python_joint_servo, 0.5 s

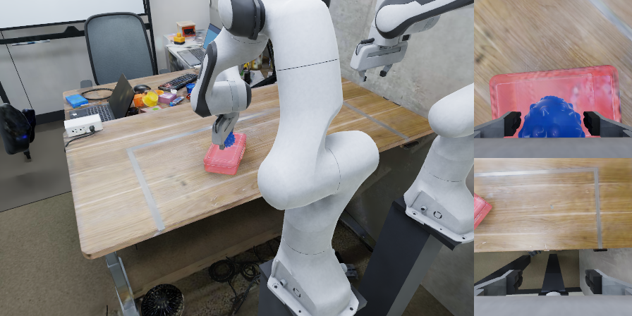R joints -1 -39 -1 -159 -1 120 46, 327 -262 315, 1 0 -100, -4 -100 0, 78. L joints 0 23 -6 -130 7 153 -11, 527 188 87, -1 1 -100, 70 -71 -2, 78. Camera -352 624 727, 71 -39 -59, -48 -88 0
right.servo_j([-0.020, -0.687, -0.012, -2.776, -0.014, 2.098, 0.799])
right.gripper.move(0.078)
left.servo_j([-0.001, 0.403, -0.106, -2.274, 0.117, 2.662, -0.197])
left.gripper.move(0.078)

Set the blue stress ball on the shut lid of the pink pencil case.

left.servo_j([0.011, 0.217, -0.128, -2.273, 0.062, 2.478, -0.159])
